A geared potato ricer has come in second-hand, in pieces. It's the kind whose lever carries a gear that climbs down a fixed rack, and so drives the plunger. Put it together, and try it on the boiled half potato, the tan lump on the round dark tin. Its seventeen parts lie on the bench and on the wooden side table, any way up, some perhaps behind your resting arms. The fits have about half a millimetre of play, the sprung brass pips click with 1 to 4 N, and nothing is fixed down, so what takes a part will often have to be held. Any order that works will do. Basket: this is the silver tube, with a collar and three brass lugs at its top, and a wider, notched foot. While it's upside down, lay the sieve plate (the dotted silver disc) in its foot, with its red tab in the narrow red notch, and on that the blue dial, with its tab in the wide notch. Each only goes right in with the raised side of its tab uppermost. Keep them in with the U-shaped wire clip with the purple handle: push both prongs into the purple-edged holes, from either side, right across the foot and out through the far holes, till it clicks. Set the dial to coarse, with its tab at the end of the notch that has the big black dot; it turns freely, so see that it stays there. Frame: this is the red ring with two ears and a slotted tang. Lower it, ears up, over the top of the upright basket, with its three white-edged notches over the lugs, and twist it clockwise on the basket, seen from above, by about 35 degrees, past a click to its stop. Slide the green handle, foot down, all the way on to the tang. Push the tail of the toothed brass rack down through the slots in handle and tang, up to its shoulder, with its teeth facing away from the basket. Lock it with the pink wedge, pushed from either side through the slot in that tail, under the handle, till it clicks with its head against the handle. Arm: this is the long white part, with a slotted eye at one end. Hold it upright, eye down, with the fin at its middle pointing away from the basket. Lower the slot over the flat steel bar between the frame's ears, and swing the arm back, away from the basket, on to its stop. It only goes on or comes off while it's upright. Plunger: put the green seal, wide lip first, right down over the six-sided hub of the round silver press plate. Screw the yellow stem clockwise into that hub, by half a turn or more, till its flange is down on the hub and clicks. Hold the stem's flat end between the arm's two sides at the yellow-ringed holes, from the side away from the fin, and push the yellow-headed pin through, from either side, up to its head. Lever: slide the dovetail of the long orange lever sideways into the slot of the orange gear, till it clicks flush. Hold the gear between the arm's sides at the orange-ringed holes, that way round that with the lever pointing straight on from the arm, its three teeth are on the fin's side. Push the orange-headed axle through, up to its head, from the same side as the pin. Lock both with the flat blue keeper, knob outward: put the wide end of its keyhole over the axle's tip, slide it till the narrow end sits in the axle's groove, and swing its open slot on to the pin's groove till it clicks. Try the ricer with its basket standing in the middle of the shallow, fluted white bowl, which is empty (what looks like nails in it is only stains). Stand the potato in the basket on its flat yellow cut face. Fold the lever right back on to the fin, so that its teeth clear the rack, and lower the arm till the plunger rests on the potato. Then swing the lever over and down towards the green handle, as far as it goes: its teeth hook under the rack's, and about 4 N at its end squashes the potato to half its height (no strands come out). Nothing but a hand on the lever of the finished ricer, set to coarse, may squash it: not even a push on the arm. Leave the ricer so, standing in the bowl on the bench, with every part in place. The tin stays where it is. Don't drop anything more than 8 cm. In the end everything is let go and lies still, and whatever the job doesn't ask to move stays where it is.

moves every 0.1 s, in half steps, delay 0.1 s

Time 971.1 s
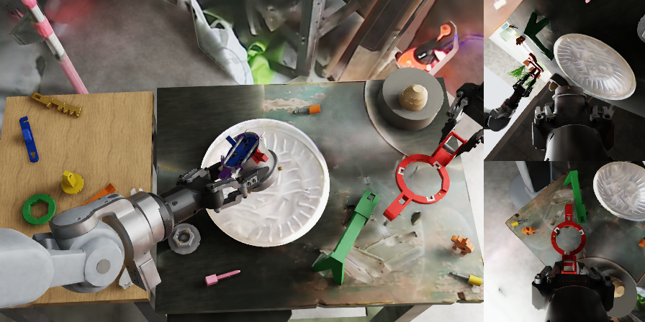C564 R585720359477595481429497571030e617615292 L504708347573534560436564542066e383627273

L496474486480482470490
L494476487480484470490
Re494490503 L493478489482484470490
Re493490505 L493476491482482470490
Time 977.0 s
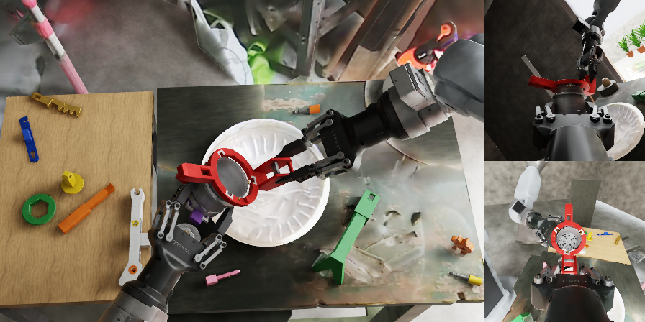C564 R510696338417552480476498597030e622621288 L492696334551494586571558461066e380646258

R492508499
R492508499
R494508499
R494508497
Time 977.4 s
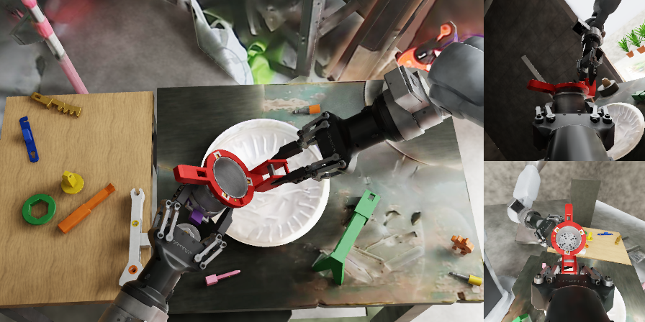C564 R508697338417552480476498597030e621621289 L492696334551494586571558461066e380646258

R492508497
R492508497
R494506499
hold
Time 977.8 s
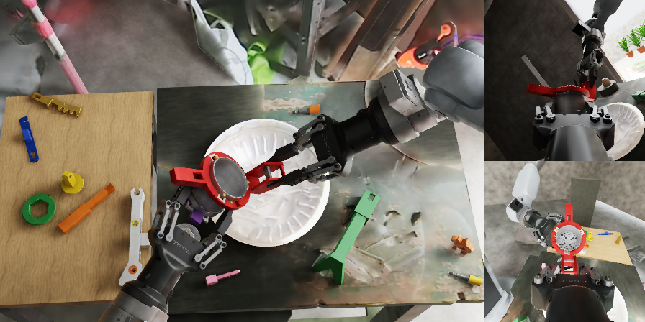C564 R507698338417552480476498597030e621622289 L491696334551494586572558461066e380646258

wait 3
R501502494492508499490
R503502490483516496490
R504500483481520496490
R504498483481520496490
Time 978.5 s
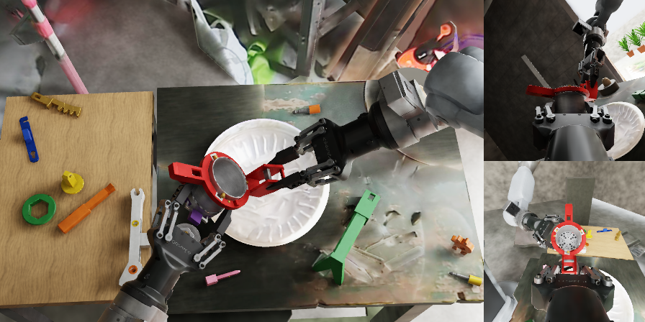C564 R507699336416552483485507599030e623622288 L491696334551494586571558462066e379646258

R502498484481520496490
R502498486483518496490
R500496486483518496490
R500496484481520496490
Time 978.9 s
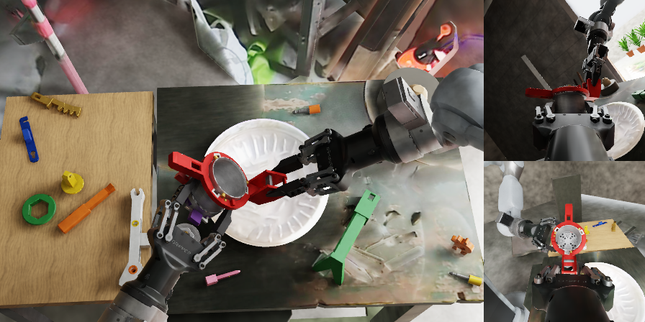C564 R508698334416552488499520598030e627621284 L491696334551494586571559462066e379646258

R500496484481520496490e524508477
R500496484483518496490e522510477
R499496490490510497490
R499496492492510497490
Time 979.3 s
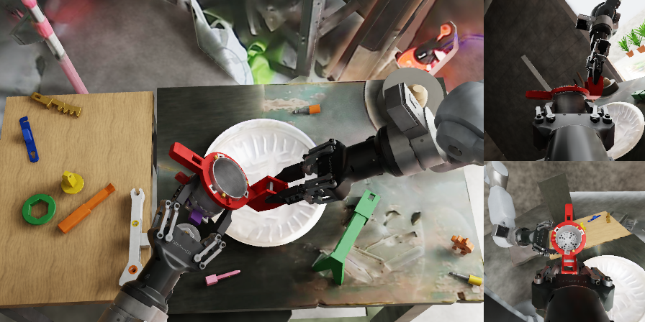C564 R508698331416554492511531595030e631622280 L491696334551494586571558461066e380646258

R499496490488514497490
R499496490490512497490
R499496490490512497490
R499494490488514497490
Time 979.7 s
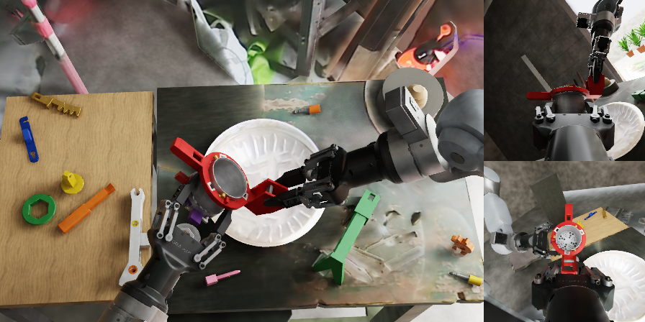C564 R507697330416555495520538590030e632622278 L491696334551494586571558461066e380646258

R499496490490512497490
R499496494494506499490
R498494498
R498496500
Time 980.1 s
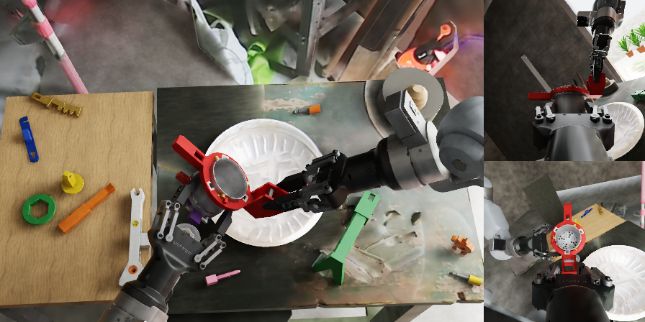C564 R507697329417556497525542587031e634621277 L491696334551494586571558461066e380646258

R498496500
R498496500
R498496498
R498496498
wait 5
L500500500500500500514
L500500500500500500511
L500502500500500500510
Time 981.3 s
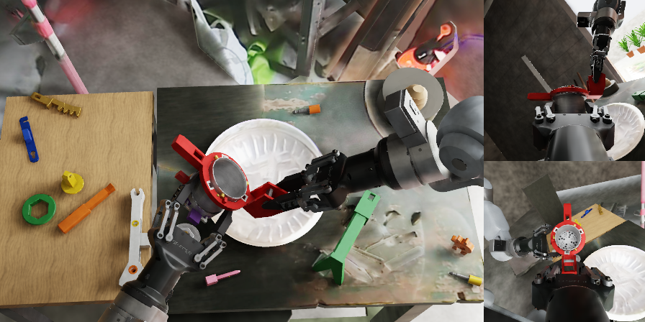C564 R507697328417556497525542587031e634621277 L492695334551493586572558462073e380646258

L496508500
L496508500
L494508501
L494508501
L486508487
L479508474
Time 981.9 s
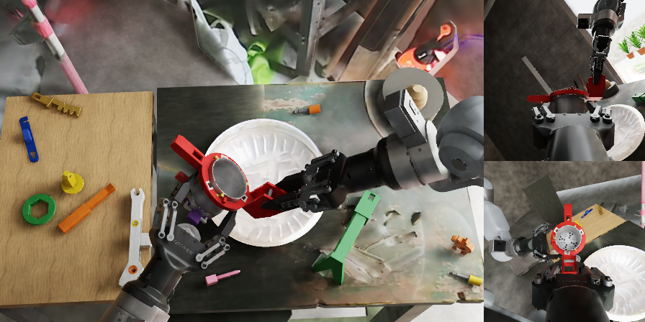C564 R507697328417555497525542587030e634621277 L492695334552493585572558462076e379646257

R502502504 L466514454
R502500504 L457522441496498504500
L467524460495498505500
L477544473489494511500
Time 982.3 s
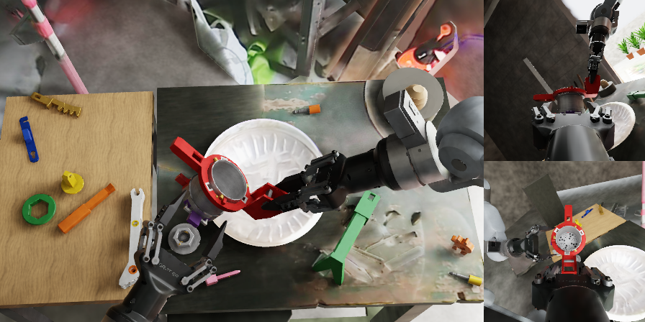C564 R507697328417556497525542587030e633621277 L486696324552493585571558461076e377643254

Re496486504 L478562470486490518500
Re496486504 L480564468486490518500
R500500502499510492490 L485564472486492518500
R500500504496520486490 L483572472482490520500e500518484
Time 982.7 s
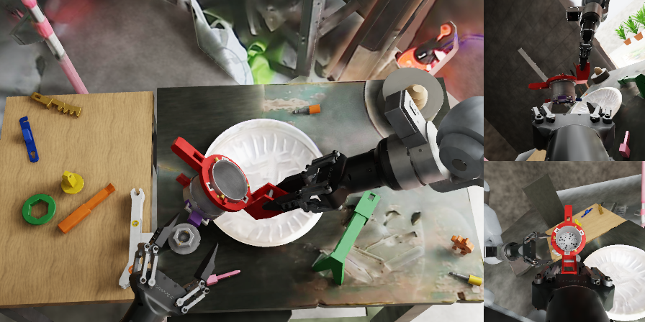C564 R508698329418558500529542586030e634619277 L484706320547505588567563461076e377645253

R498496496497518488490 L483564474484492518500e500518484
R496492498497518488490 L485562474486492518500
R498496500494520485490e496468502 L481572472484492522500
R496494498497516488490e493462507 L485566472484492518500
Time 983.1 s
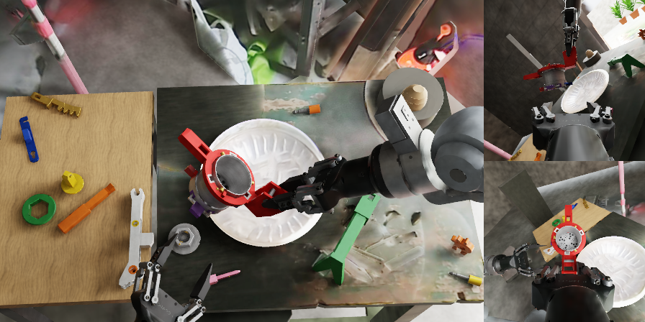C564 R508698330425566509547542578030e634617276 L482719315540520590561567458076e378648252

R498498498496520484490 L486536485491496511500
R500502500494528481490 L493516493
R496500498496528480490 L492510497
R492496499498528484490 L492510497
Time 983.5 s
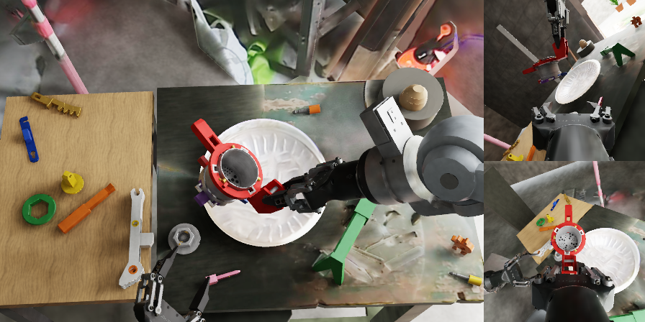C564 R509699331438576520566537566030e631611279 L481722313538524589559568457076e379650252

R494498501500530484490e473466523 L492510497
R494498503500532484490e465466528 L490510497e497500488
R496504502500532484490 L490510497e496500486
R498506502498532484490 L492508499
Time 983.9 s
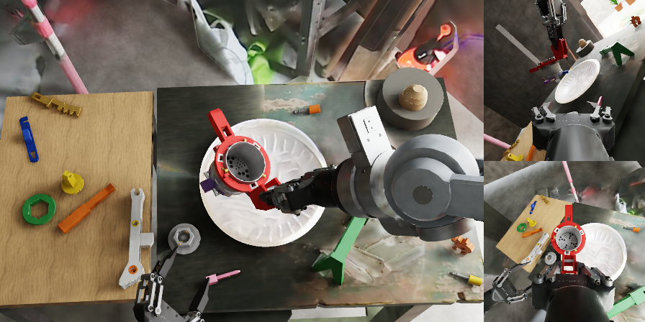C564 R509700332454582532584529546030e625606284 L481722313538525589559568456076e379650251

R495506505498530486490 L494508499
R493504509500530486490 L494508497
R495512509496532484490 L494508497
R495516509494530483490e443532545 L494508499
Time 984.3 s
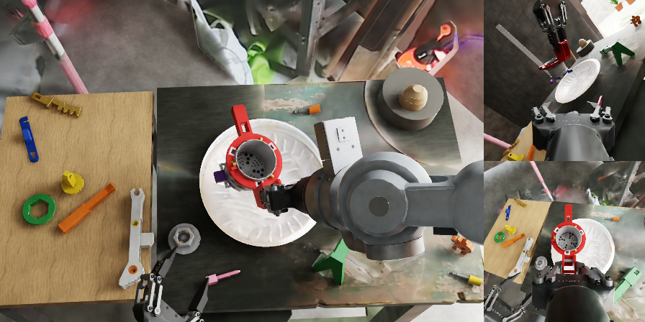C564 R509703333472588539595520524030e615607292 L481722313538525589559568456076e378650250

R496520517492528481490e443548543 L494508499
R494526515486528482490 L494508499
R494528515484520484490 L494508499
R496528519486512485490e456550523 L494508499
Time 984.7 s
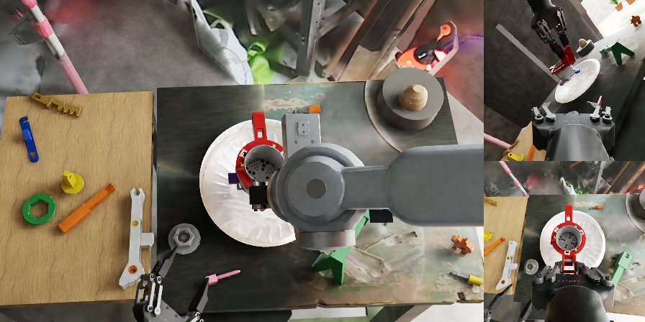C564 R509709335491594533600508504030e604613299 L481723313538525589559568457076e378650250

R500526516488510487490e470560516 L496506498
R495518509491506495490 L498504498
R496510504
R501510506
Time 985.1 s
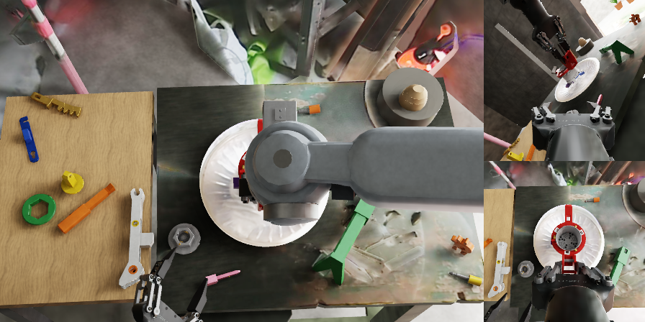C564 R509713336498596528600502500030e599620302 L480723313537525589559568456076e378650250

R500514504e504532498
R502514504e504536498
R500512500
R502510502
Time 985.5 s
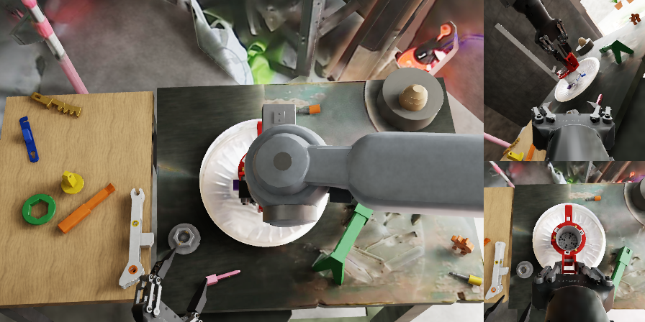C564 R509715336498596528600503500030e599624302 L480723313537525589559568456076e378650250

R502510504
R502508504
R502504504
R502500504
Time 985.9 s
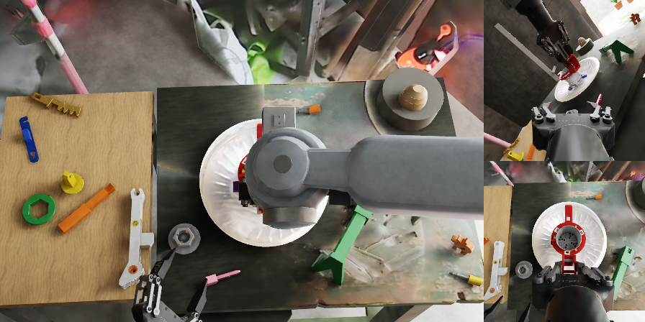C564 R509717336497596528600503500030e599625302 L480723313537525589559568456076e378650250

hold
Re502510500
Re502510500
hold
hold
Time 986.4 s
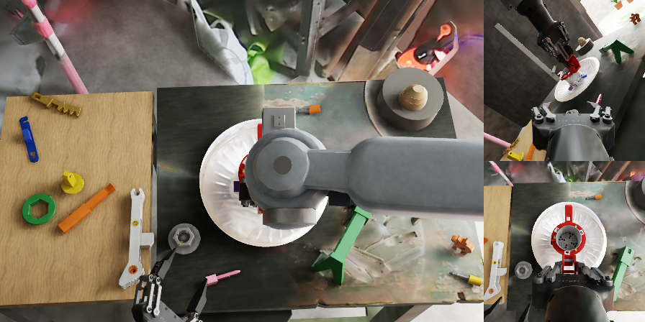C564 R509717336498596528600502500030e599626301 L480723313537525589558568456076e378650250

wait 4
R500504500502500500490
R502508502504498498490
R502512498504498498490
R501514494504496500490
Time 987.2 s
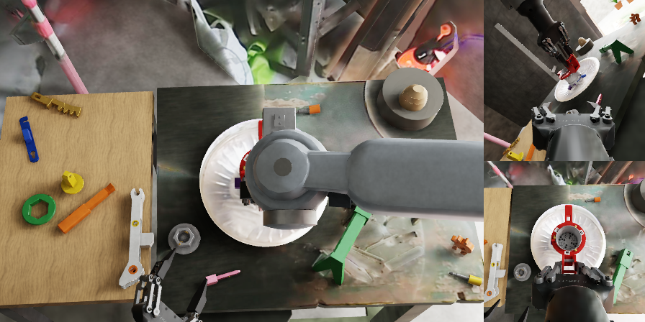C564 R510717338499595530600501500030e599627301 L480723313537525589558568456076e378650250

R499514494504496500490
R502514496504498498490
R500510496
R497506494
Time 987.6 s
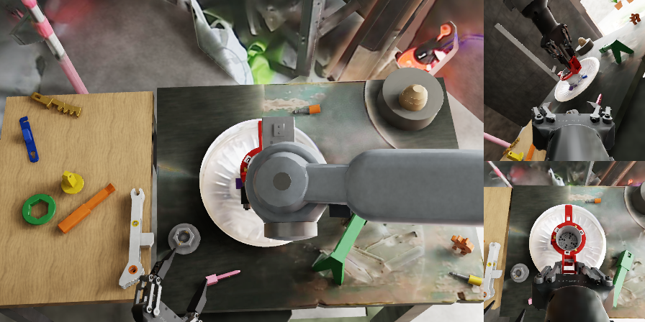C564 R510719338499594533600501502030e599627301 L480723313537525589558568456076e378650250

R500502496
R500502496
R500502496
R500502496
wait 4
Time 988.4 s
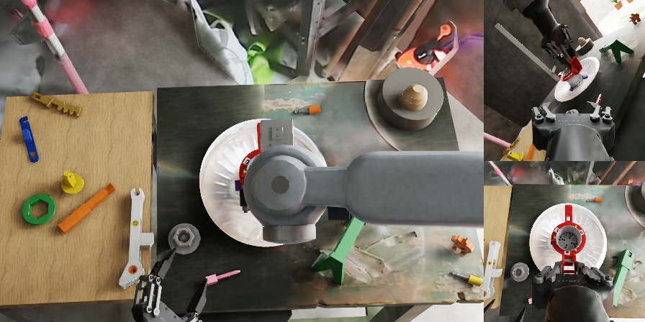C564 R510720337499594533600500502030e599627302 L480723313537525589558568456076e378650250

hold
R500500500500500500514
R500500500500500500511
R500500500500500500509
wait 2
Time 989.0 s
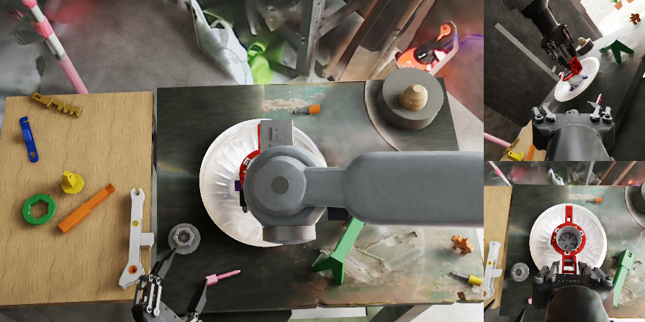C564 R510719337499594533600500502040e599627302 L480723313537525589558568456076e378650250

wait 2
R501484494
R501466488
R503444490502490502500
R507434493502480502500
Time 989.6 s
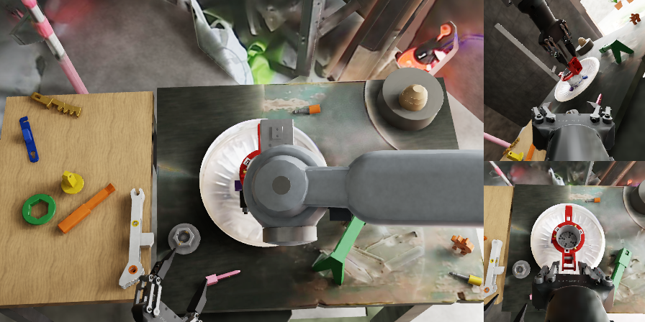C564 R510714335498594533600500505040e601624301 L480723313537525589558568456076e378650250

R517444504504472500500
R518458516506466499500
R529470525506464499505
R538472530506466497505
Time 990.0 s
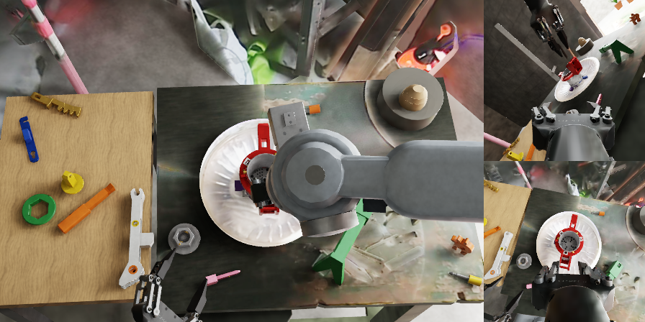C564 R513705337490593535596500529041e609618297 L480723313537525589558568456076e378650250

R550474534507466495507
R555474540509466495500
R561478543509470495505e550460460
R561482543507474495500e532416464
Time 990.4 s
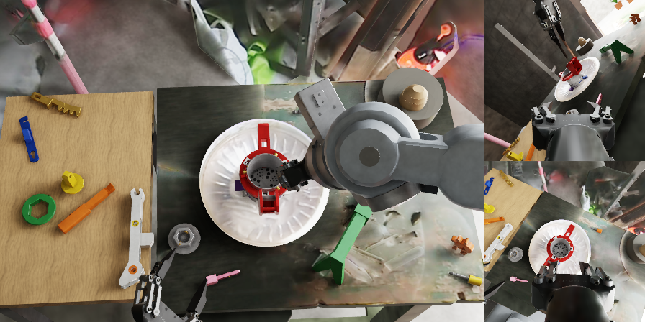C564 R522700344483591537585495552048e618611290 L480723313537525589558568456076e378650250

R557486540505480493500
R561488543505484491500
R564492545505482491500
R570492552507482489500e489416475
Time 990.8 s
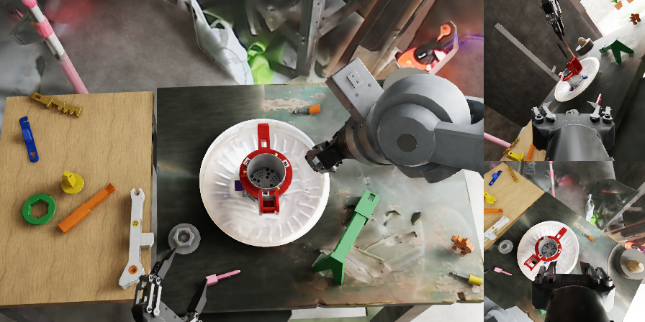C564 R532697352480591538576490565049e621597285 L480723313537525589558568456076e378650250

R570496550503484490505e488436481
R570498550503484492505
R570500552503486492500
R570506548499488492500e490476497
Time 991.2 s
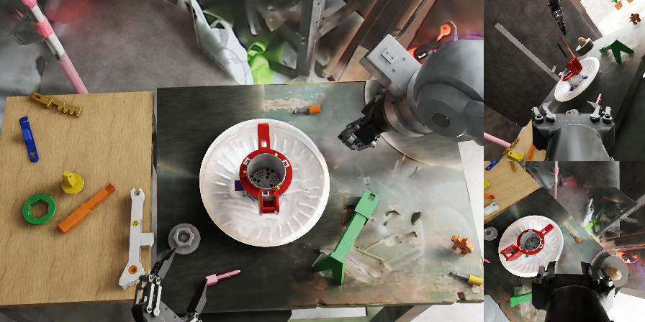C564 R544697361480591537565484574053e619587282 L480723313537525589558568456076e378650250

R566508551497488492500e476470503
R569506554499488492500
R568510552497488494500
R566516551493490495500e466488520
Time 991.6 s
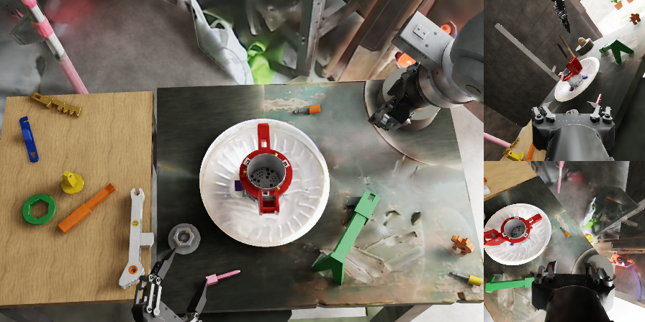C564 R555699370480592533556483581053e616585283 L480723313537525589558568456076e378650250

R566520551493490495500e457490527
R568522552493490493500
R568526550491492495500
R558528546490492497500
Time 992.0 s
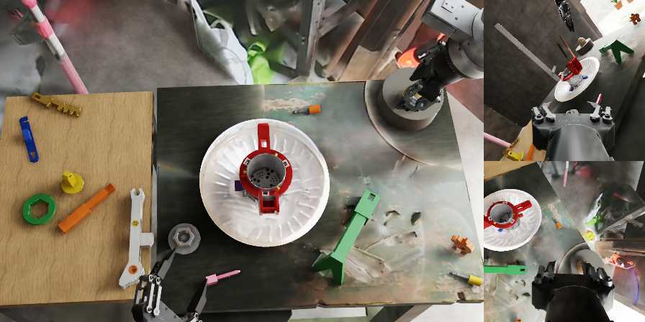C564 R566704378480595525548488587053e610585288 L480723313537525589558568456076e378650250

R542518533494496499500
R531518527494496499500
R526524519492496499500
R527526521492498499500
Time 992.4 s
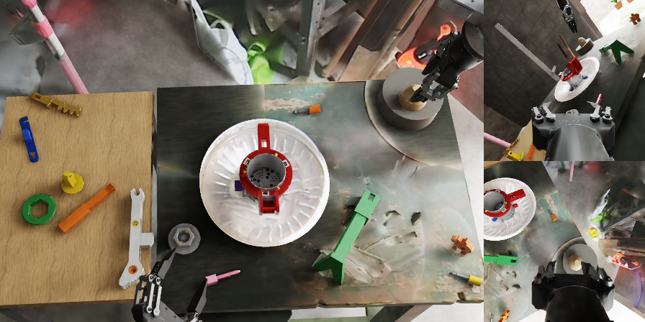C564 R572708383479596518544493589053e606591293 L480723313537525589558568456076e378650250

R524520517494498501500
R520514516496498500500
R518512512496500498500
R513510509496500498500
